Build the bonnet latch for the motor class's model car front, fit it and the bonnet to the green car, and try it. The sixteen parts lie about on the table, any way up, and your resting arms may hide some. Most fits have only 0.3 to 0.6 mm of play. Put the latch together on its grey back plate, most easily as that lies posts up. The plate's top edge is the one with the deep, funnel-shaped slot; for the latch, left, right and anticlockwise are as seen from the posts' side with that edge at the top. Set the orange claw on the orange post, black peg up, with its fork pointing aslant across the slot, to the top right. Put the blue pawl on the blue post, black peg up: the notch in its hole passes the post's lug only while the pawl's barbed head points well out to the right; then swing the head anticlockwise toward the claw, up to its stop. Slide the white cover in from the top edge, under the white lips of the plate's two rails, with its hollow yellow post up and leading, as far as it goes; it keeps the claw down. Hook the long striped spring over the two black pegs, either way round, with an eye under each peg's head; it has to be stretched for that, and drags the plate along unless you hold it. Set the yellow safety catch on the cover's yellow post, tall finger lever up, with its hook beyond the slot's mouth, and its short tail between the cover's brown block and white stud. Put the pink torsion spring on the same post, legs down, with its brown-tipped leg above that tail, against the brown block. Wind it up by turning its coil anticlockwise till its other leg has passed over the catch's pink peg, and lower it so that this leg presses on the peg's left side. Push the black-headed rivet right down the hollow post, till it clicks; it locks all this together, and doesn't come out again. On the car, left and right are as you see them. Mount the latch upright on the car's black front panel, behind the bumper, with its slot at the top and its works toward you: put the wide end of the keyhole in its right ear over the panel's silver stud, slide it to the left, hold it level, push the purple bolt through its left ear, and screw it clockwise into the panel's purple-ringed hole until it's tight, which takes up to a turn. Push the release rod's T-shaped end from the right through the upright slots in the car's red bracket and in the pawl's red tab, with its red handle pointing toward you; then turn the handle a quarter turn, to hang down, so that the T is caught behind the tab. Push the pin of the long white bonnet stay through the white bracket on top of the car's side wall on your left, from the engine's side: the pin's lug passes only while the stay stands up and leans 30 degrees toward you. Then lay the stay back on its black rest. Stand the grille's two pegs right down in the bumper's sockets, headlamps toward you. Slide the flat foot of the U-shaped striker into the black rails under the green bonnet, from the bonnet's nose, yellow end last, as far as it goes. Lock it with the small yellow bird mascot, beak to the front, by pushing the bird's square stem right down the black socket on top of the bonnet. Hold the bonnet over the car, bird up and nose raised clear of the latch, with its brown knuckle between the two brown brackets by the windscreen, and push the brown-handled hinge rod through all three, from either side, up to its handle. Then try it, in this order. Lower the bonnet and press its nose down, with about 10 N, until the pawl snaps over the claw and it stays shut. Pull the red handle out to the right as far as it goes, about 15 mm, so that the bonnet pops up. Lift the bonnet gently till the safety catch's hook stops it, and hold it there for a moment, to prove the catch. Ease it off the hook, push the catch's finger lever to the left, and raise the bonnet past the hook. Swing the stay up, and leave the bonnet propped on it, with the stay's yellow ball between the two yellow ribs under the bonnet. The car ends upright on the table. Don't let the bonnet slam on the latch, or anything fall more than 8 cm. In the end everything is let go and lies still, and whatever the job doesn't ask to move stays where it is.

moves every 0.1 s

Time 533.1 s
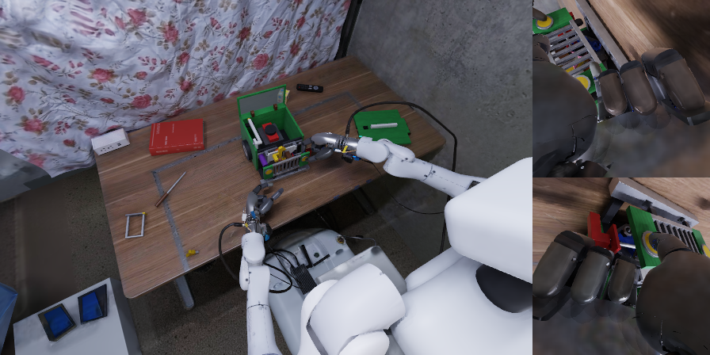C559 R537716401454587483532498405009e665677336 L508721368583518552448558563053e501679223

R499501498 L501500502
R499501498
R499500498
R499500497
R499500498
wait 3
R500503500501501502493
R501505501501502503493
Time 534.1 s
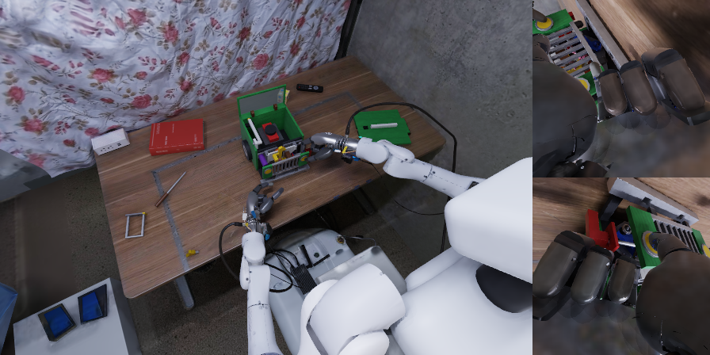C559 R536716401452586484531500405009e665677335 L508721368583518553448558563053e502679224

R503507500
R502504500
hold
hold
R502502501
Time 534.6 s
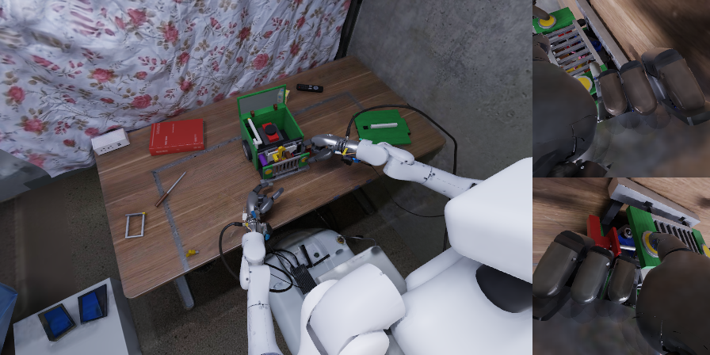C559 R537717401452586485530500405009e665678334 L508721368583518553448558563053e502679224

R502503502
R502503501
hold
hold
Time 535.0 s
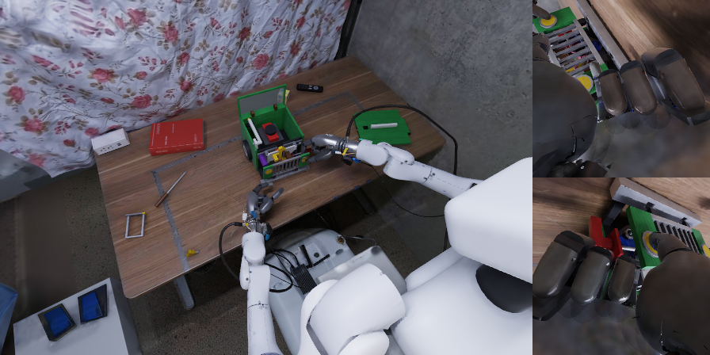C559 R537718402452586485530500405009e665678334 L508721368583518553448558563053e502679224

hold
R501502500501499500493
R501504500
R502504500
R501504499
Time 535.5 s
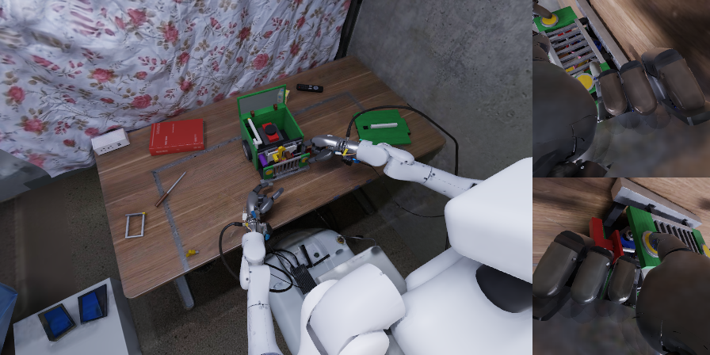C559 R537718402451586485531501405009e666678334 L508721368583518553448558563053e502679224

R501503500
R501503500
R500503500
R499503499
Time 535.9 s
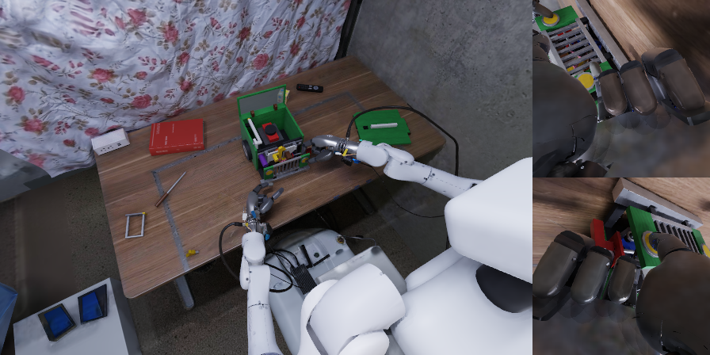C559 R537719402452586485531501405009e666678334 L508721368583518553448558563053e502679224

R500503499
R500503500
R500504500
R500506500
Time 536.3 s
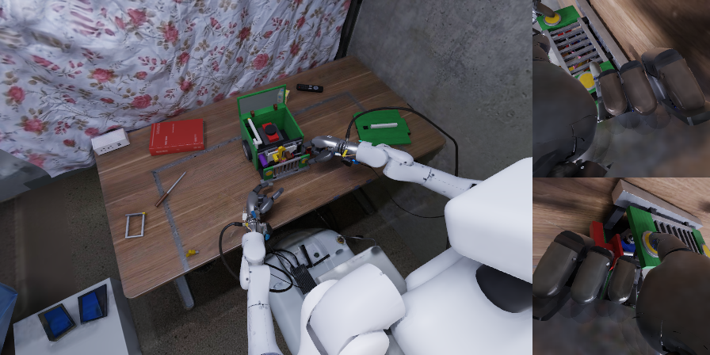C559 R537720402451586485531501405009e665678334 L508721368583518553448558563053e502679224

R500505500
R501503500
R501502500
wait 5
R501504500
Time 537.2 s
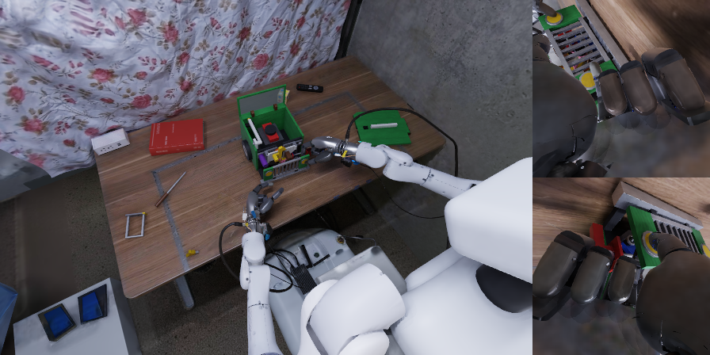C559 R537721401451586485531501405009e665678334 L508721368583518553448558563053e502679224

R501506500
R501507500
R500508500
R500505500
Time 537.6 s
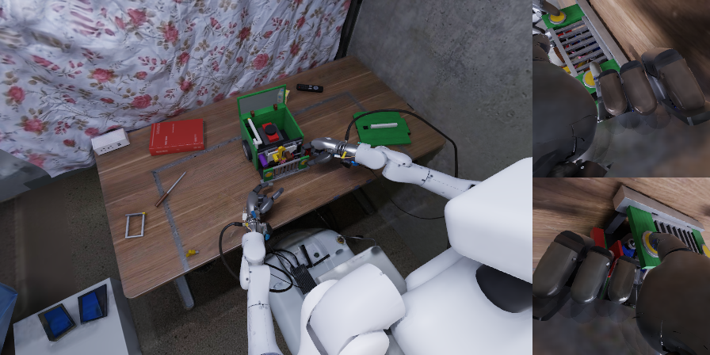C559 R537722402451586485531502405009e665678333 L508721368583518553448558563053e501679223

R501503500
R501503500
R501503500
R501503500
R501503500
R501503500
R501503500
R501503500
R501503500
R501503500
R501503500
R501503500
R501503499499500500514 L489496491499503507494
R501503499499500500514 L477492483498507513494
R501503500499500500509 L478493486499506511500
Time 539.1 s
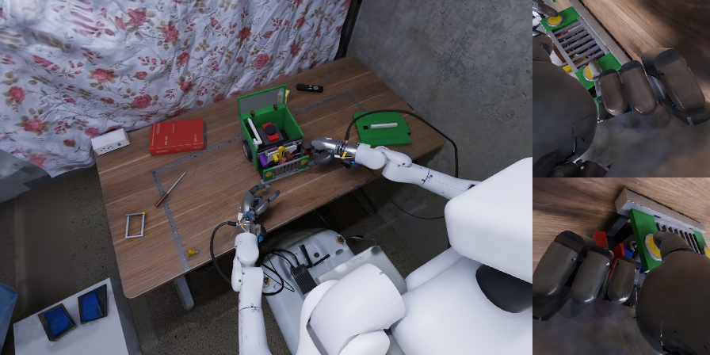C559 R538724402452586485531501405017e665678333 L503719365584527548446554565049e496675222

L478495485500506511500
R499499499 L475497479499509514500
R499498499 L478499485499505511500
R505486501 L478499486499505511494
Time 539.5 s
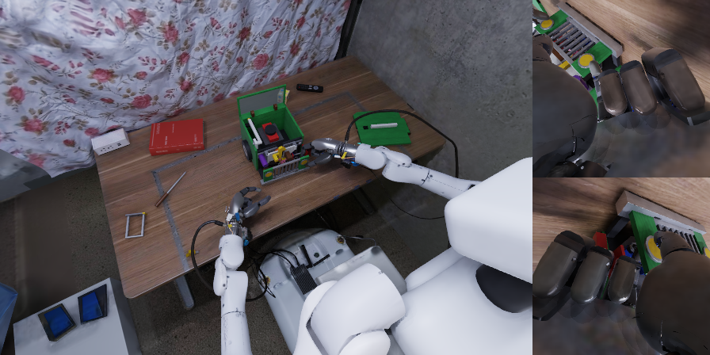C559 R538724402452586485531501405018e665678333 L496718360583539541444546569049e490670220

R512475503 L476500480498508514494
R510479505 L477499486499506510500
R516485509501502499500 L481500488499505508500
R525487513501502498500 L481501485499506511500
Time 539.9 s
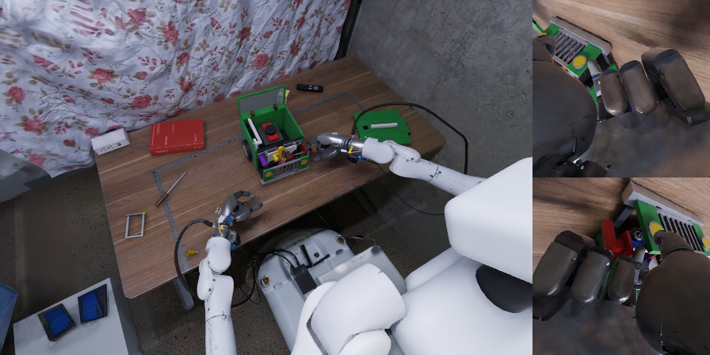C559 R544717404452586485531500405018e670675334 L488718353579552532445538574042e484664218

R529486517501502498500 L477500485499506512500
R529490517501502497500 L479501484499506511494
R530494518501502497500 L479501484499506511494
R531495519501502497500 L479501484499506511500
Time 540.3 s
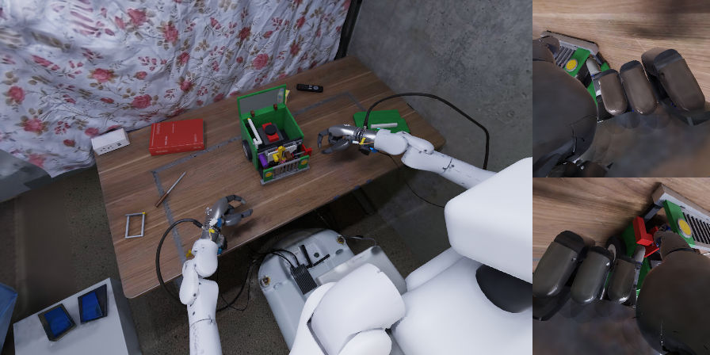C559 R556714411455588487528500404018e676670334 L480718347572565525446530579036e480658218

R521497513 L486501490499504507500
R521498513500502498500 L486501490499504507500
R526499514500502498500 L483502486499506509500
R532499520501503497500 L478502485499507511500
